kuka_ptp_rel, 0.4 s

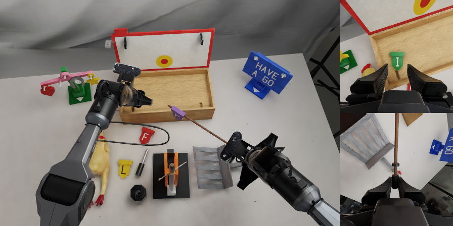R joints 28 82 -56 -19 61 -14, 274 -223 164, 29 -19 -94, 71 -61 34, 14. L joints -19 131 -115 -1 52 2, 532 117 125, 43 -16 -89, -36 -93 -1, 46. Camera 94 30 899, 43 -4 -90, -9 -100 0

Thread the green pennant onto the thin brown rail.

R: GRIP(0.0)
L: PTP_REL {A1 0.08, A2 0.74, A3 0.55, A4 -0.25, A5 -1.60, A6 0.11}
L: GRIP(46.0)
